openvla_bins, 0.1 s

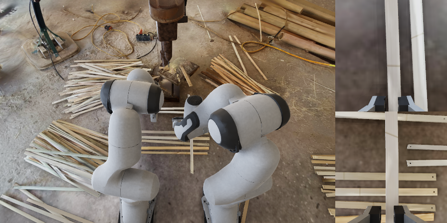R 129 101 1161, 3 54 84, 100 1 -3, 14. L -79 2 1331, 2 52 85, 3 -85 52, 13. Camera 1140, -2 -54 -84

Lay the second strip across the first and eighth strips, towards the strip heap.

128 128 128 128 128 128 0 125 130 124 129 136 139 0
